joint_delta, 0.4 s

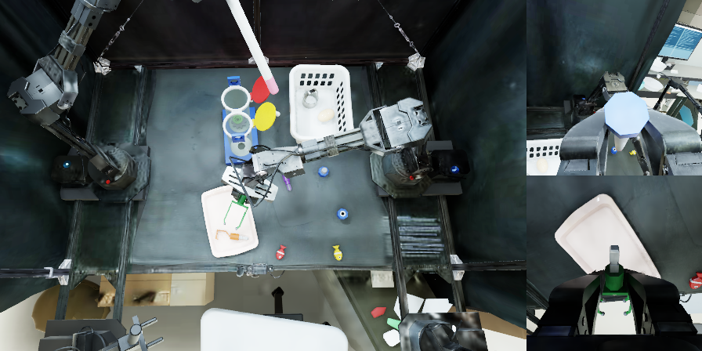R joints 9 25 -10 6 59 119, -117 51 120, -13 24 -96, -37 -91 -18, 20. L joints 42 1 -35 -70 66 32, 139 33 603, -32 -95 -3, -90 29 33, 14. Camera -320 -10 1021, 29 0 -96, -1 -100 0

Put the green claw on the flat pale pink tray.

R435594440628500465480 L503493506498497501486
